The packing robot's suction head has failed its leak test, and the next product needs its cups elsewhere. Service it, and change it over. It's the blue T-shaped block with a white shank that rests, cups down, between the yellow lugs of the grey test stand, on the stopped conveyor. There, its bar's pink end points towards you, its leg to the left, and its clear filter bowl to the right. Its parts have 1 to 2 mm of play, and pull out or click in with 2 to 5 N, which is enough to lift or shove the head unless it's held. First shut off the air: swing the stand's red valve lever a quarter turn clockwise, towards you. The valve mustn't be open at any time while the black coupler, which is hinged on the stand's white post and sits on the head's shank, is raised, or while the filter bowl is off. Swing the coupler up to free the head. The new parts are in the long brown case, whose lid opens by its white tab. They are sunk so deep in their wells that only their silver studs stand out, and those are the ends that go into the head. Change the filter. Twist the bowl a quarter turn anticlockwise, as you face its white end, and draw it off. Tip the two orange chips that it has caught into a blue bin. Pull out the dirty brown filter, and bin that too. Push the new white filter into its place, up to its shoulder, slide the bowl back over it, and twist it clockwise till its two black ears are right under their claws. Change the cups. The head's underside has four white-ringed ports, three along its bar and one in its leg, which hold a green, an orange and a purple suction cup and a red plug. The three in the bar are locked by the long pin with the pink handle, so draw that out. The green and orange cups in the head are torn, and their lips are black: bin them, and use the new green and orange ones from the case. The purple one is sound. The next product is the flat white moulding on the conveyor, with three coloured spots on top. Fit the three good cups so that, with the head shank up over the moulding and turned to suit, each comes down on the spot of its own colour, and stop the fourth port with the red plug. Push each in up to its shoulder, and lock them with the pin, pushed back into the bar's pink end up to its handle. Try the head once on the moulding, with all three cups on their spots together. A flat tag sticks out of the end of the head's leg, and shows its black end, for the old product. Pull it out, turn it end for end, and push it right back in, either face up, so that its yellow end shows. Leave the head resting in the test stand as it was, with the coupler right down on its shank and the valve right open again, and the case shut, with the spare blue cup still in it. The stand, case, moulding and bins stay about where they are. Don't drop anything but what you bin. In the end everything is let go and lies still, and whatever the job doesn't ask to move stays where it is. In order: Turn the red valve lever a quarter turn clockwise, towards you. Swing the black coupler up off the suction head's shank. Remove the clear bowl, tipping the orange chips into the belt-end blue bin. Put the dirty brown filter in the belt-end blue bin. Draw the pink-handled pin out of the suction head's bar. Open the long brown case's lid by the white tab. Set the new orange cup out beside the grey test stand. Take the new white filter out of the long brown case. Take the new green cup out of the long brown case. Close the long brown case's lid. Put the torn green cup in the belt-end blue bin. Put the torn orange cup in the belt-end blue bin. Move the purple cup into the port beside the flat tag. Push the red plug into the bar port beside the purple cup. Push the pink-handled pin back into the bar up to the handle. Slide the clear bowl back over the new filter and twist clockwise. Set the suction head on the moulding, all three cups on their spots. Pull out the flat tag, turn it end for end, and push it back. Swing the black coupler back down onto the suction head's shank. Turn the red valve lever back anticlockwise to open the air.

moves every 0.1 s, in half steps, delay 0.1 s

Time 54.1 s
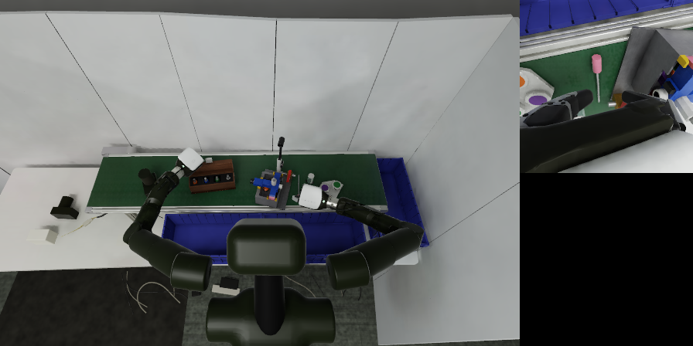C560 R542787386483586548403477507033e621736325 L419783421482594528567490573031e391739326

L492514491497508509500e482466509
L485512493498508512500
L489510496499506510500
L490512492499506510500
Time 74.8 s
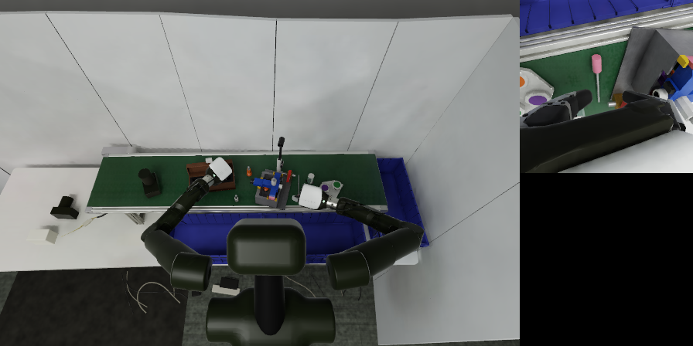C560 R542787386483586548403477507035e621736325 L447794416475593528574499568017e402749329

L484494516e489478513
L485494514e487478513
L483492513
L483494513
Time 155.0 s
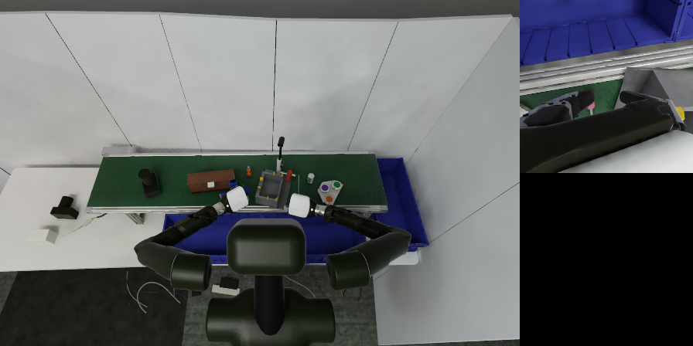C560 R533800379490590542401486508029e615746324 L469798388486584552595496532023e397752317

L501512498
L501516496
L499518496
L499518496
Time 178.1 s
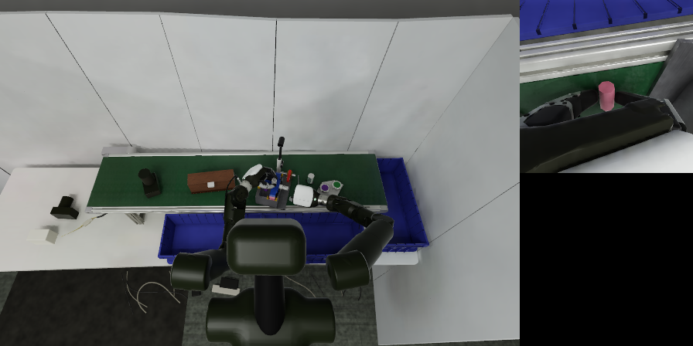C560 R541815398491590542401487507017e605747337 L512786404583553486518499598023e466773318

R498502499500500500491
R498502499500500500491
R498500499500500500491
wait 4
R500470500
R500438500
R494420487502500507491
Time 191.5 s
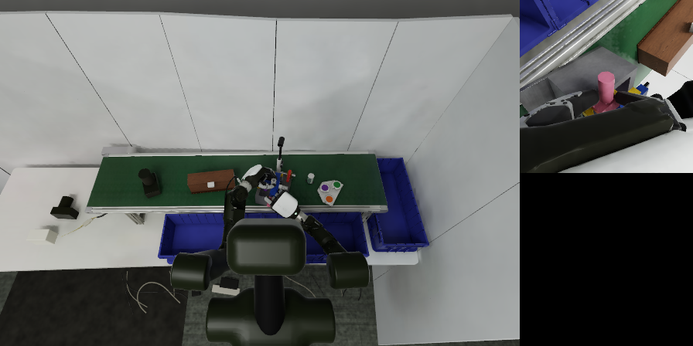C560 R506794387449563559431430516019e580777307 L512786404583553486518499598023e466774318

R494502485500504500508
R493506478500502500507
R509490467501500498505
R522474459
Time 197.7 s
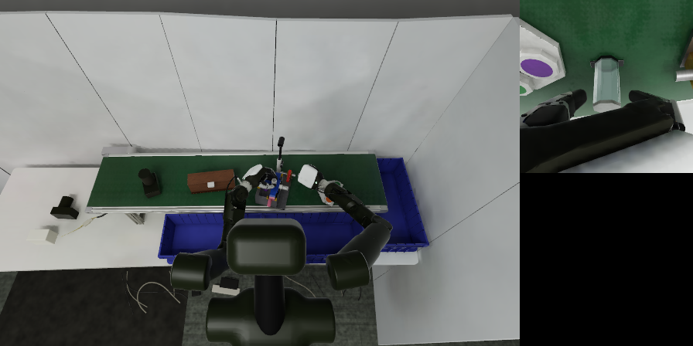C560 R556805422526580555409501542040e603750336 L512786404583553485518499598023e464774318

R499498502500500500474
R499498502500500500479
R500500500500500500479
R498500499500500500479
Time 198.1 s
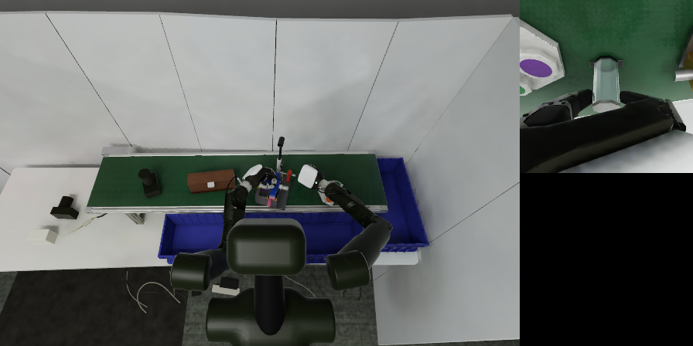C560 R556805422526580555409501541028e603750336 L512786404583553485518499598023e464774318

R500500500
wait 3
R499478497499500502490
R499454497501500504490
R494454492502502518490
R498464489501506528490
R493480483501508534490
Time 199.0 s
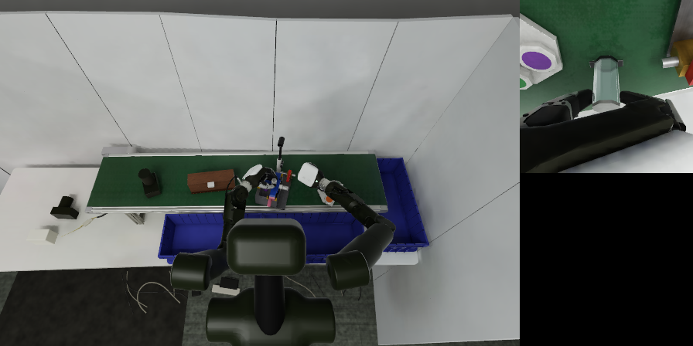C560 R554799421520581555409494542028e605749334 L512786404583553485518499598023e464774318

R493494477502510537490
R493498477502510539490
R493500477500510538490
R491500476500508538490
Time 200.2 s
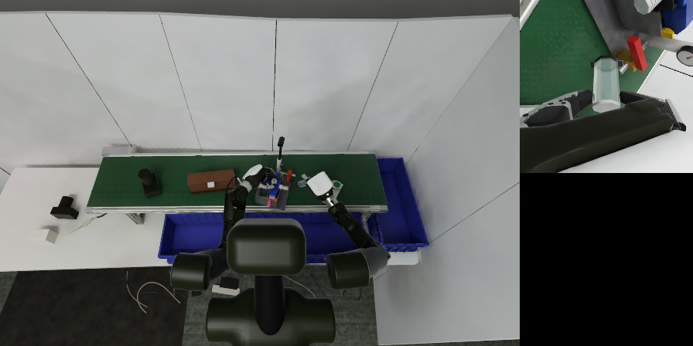C560 R549794410467574558448434554028e600764315 L512786404583553485518499598023e464774318

R491502476500508538490
R493500478502508539490
R493500478500510538490
R491500478500510538490
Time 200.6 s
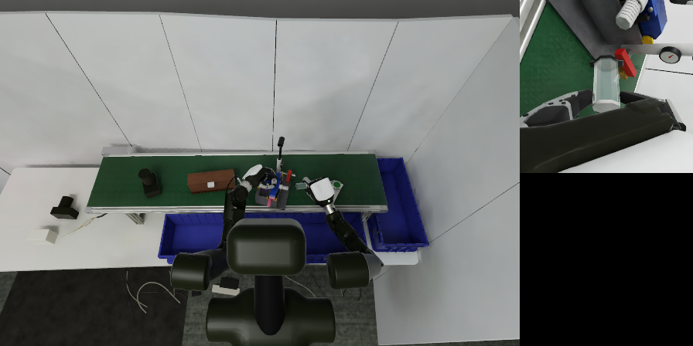C560 R548794405452564560469423556028e595770310 L512786404583553485518499598023e464774318

R491498478502510539490
R496500486500506523490
R496500488499504521490
R498496489500506525490
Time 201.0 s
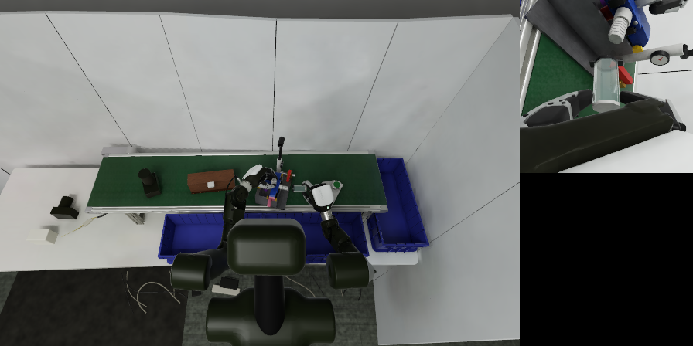C560 R546794401443553563488419558028e589774306 L512786404583553485518499598023e464774318

R498496489502508526490
R494498487500506525490
R496498486500506525490
R496496486502506526490
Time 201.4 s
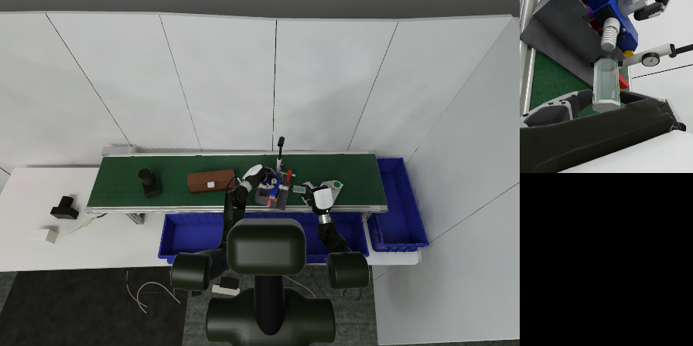C560 R545794399437543565504418558028e585776304 L512786404583553485518499598023e464774318

R499498491501506517490
R501500496500504506490
R504498499
R506496502
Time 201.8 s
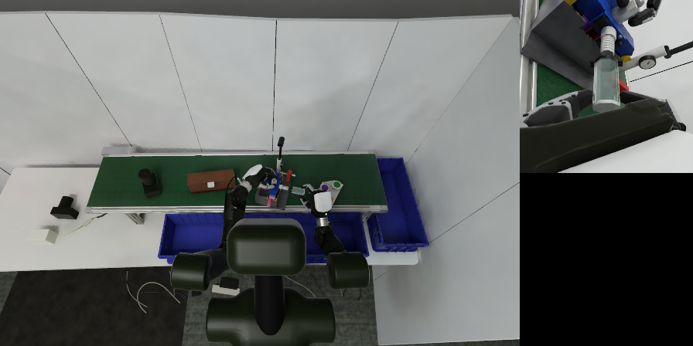C560 R544794398435537566512419558028e582777302 L512786404583553485518499598023e464774318

R506494502
R506496502
R504496501
hold
hold
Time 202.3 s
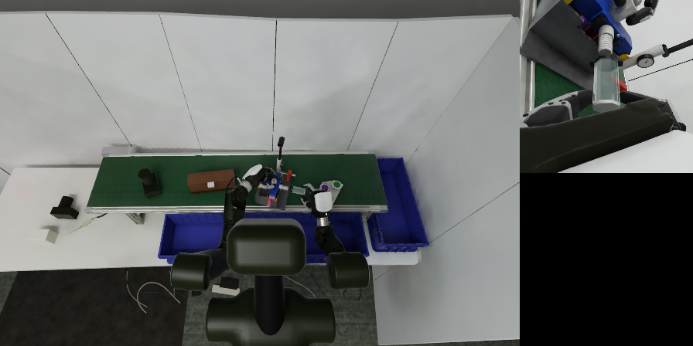C560 R545793398435537567513419557028e582777302 L512786404583553485518499598023e464774318

hold
R494498500
R487498500
R483496501
R482498502
R482502502
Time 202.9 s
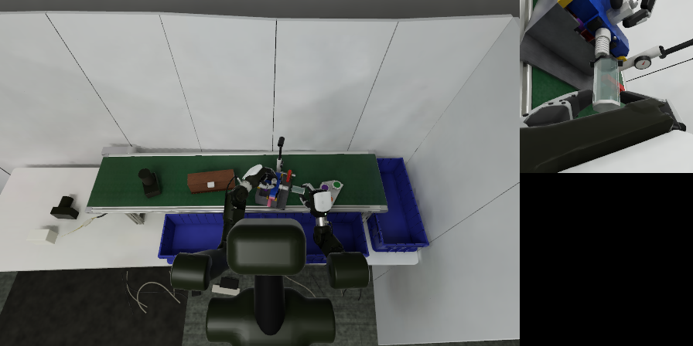C560 R543792398436536568514419557028e581777302 L512786404583553485518499598023e464774318

R482502502
R480504502
R480504504
R480504504
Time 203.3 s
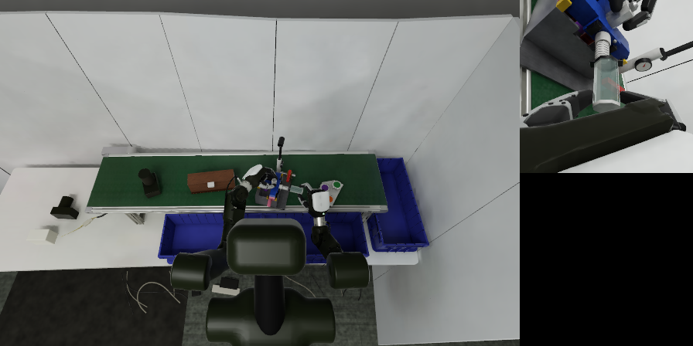C560 R541793398436536568515419557028e580778302 L512786404583553485518499598023e464774318

R480502504
R480502504
R478502503e478506501
R473502504e476506502
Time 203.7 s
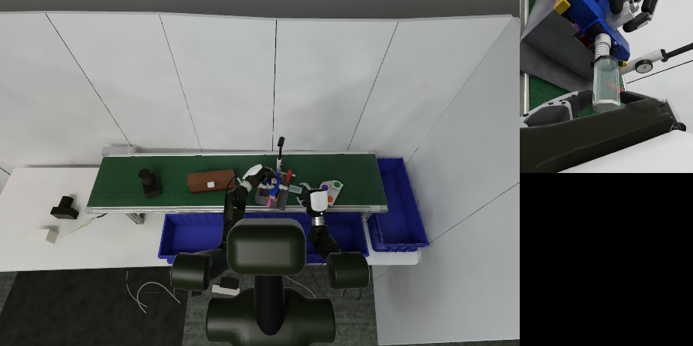C560 R540793399437536569515419557028e578778302 L512786404583553485518499598023e464774318

R472502503
R500500500500500500490
R500500500
R496500499
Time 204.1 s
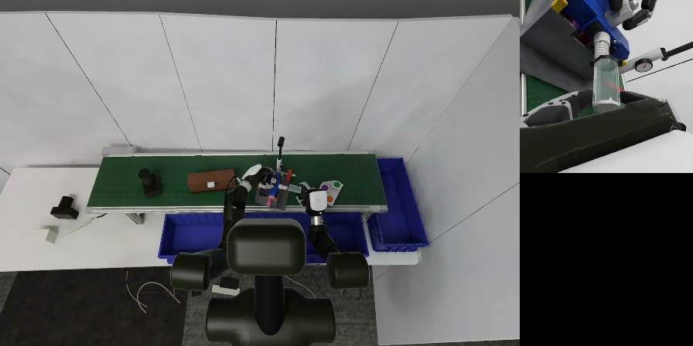C560 R540793400438536569516419557028e576779302 L512786405583554486517499598023e464774318

R494502498
R494502500
R502502494
R507502492
R511502491500496500490
R508500494
R511502493499496497490
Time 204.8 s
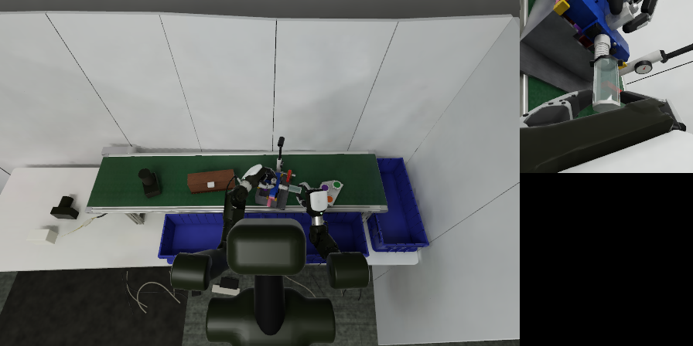C560 R540793399436535568515419556028e577779302 L512786404583553485518499598023e464774318

R513502492
R515502493
R513504494
R508504496
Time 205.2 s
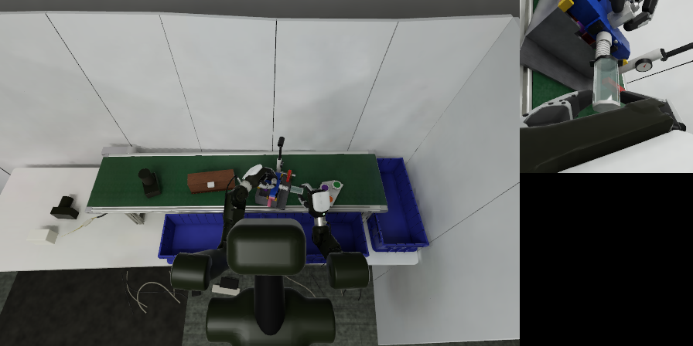C560 R542793398436536568514419557028e579778301 L512786404583553485518499598023e464774318

R505502498
hold
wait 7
R497496503500498500490
R492492506
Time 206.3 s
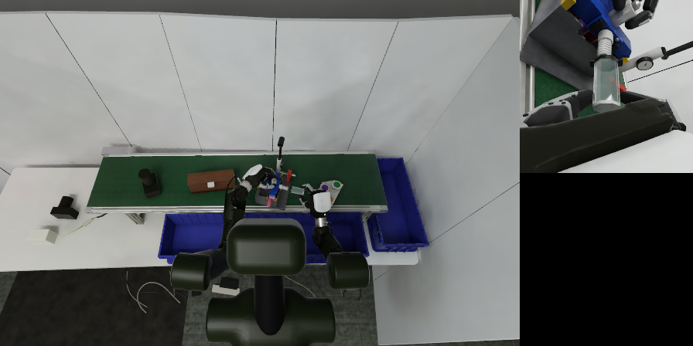C560 R543793397435536567514419557028e580778300 L512786404583553485518499598023e464774318

R487494506
R485496506
R485500506
R482500504
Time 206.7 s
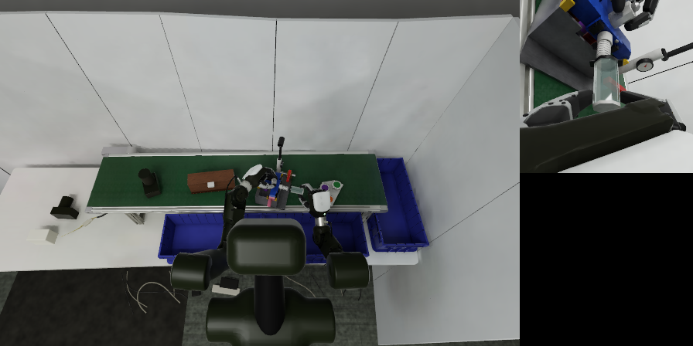C560 R542793398435537567514419557028e580778301 L512786404583553485518499598023e464774318

R481500506
R482502504
R480500504
R478502503
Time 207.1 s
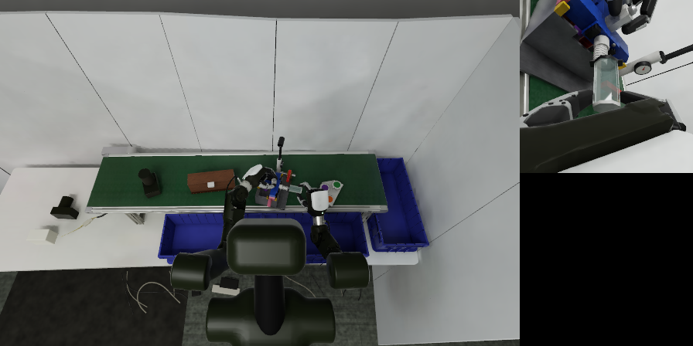C560 R540792399435536567515419557028e578778301 L512786404583553485518499598023e464774318

R478502503
R475502504
R472500503
R470498502
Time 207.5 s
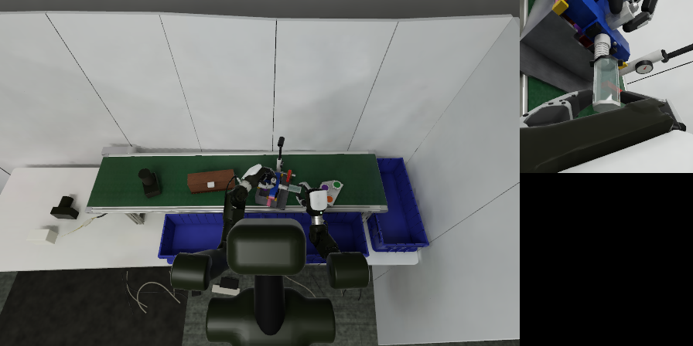C560 R540793400437537568515420558028e577779302 L512786405583553486517499598023e464774318

R500500500500500500490
hold
R496500501
R494500500
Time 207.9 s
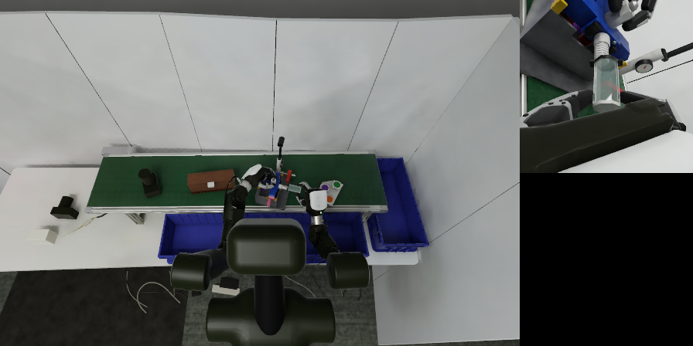C560 R540793400437537569516420557028e576779302 L512786405583554486517499598023e464774318

R496502501
R503500497
R509498492
R511498491501498498490
R508498494
R508502494
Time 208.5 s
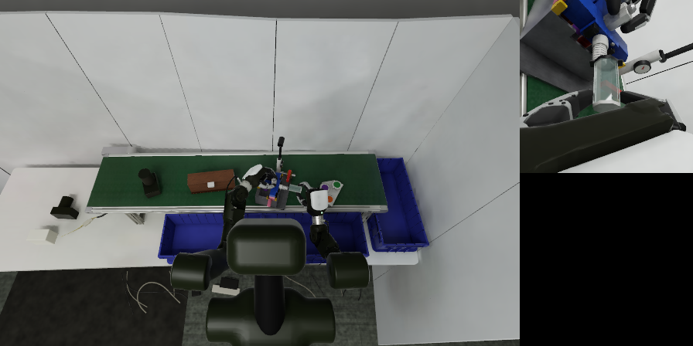C560 R540792399436536568515419557028e577779301 L512786404583554485518499598023e464774318

R511500493502498501490
R513500492
R517500493
R512500496
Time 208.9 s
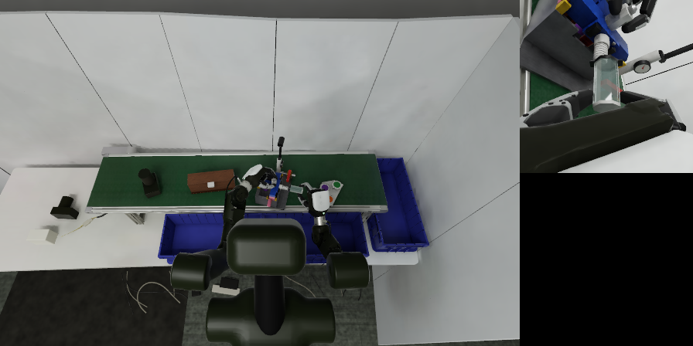C560 R542792398435536567514419557028e579778301 L512786404583554485518499598023e464774318

R505500498
hold
hold
R500504500
R497510503
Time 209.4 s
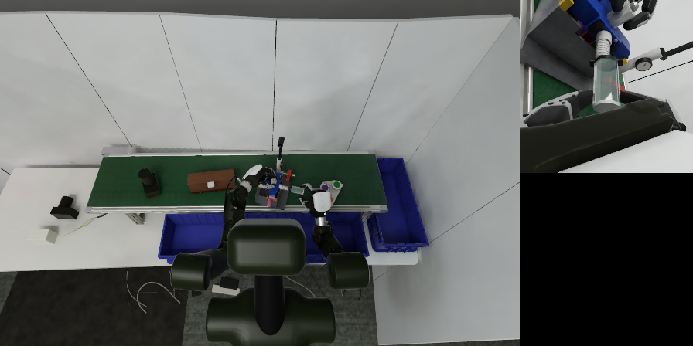C560 R543792398435536567514419557028e580778300 L512786404583553485518499598023e464774318

R497512503
R490506503
R484498505
R484498505
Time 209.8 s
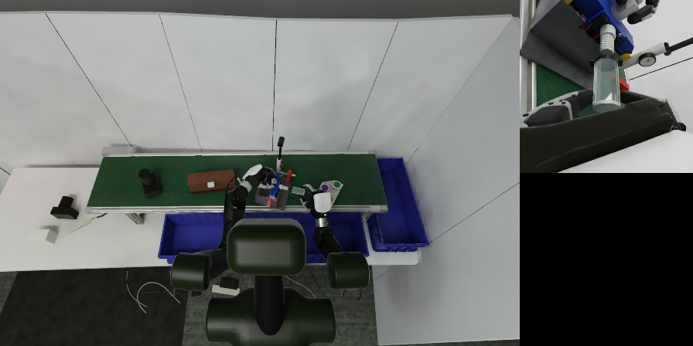C560 R543794398436536568515419557028e579778301 L512786404583553485518499598023e464774318

R482498504
R482500504
R482500504
R482500504
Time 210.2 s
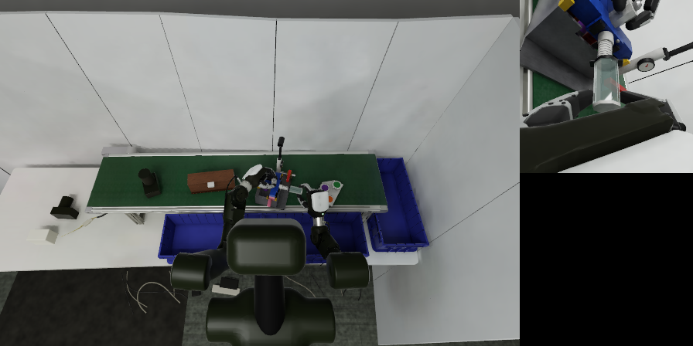C560 R541794399436536568515419557028e577779302 L512786404583553485518499598023e464774318

R482502504
R482502502
R480502504
R480500504
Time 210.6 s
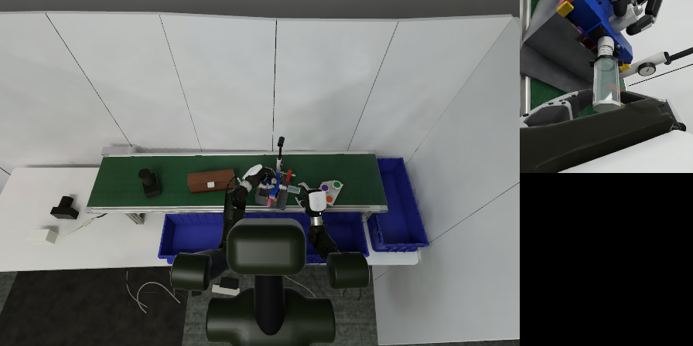C560 R538794399436536568515419557028e576779303 L512786404583553485518499598023e464774318

R482500504
R482500504
R482500504
R480502504
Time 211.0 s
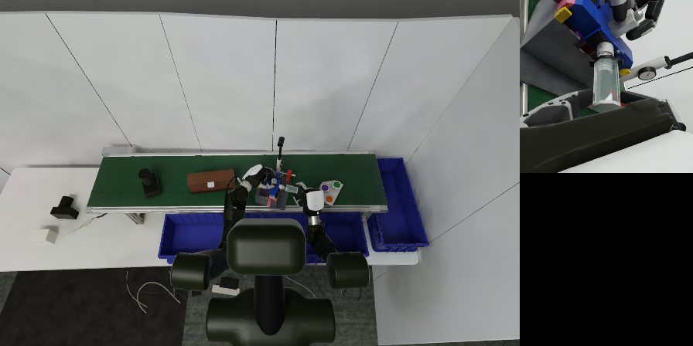C560 R536794400436535568515419557028e574779303 L512786404583553485518499598023e464774318

R482502504
R480500504
R482498504
R482500504
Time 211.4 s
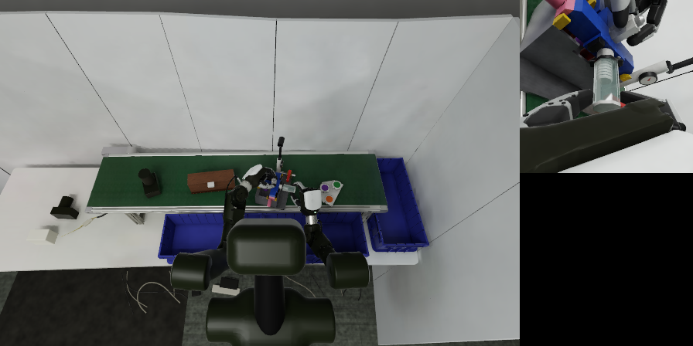C560 R533794401436536568515419557028e572779304 L512786404583553485518499598023e464774318

R480500504
R480500504
R487500502
R491500501
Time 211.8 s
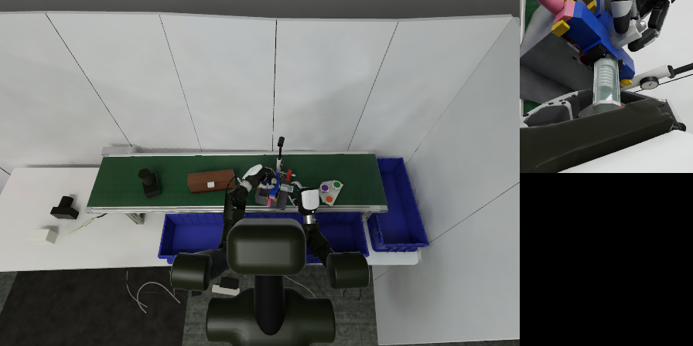C560 R531794401436536568515419557028e570780305 L512786404583553485518499598023e464774318

R496500501
R494500500
R494500500
R496500501
